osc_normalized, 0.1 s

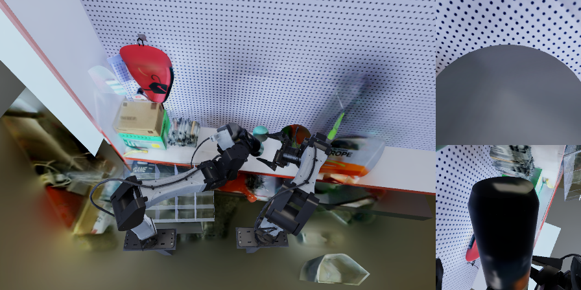R 287 -235 583, 52 78 -35, -84 39 -37, 97. L 317 -126 630, 95 -22 -20, -6 -80 60, 66. Camera -155 -42 1314, 53 -1 -85, -2 -100 0

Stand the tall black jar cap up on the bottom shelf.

[0.029, 0.037, -0.016, -0.002, 0.013, 0.015, -0.98, 0.000, 0.000, 0.000, 0.000, 0.000, 0.000, 0.46]
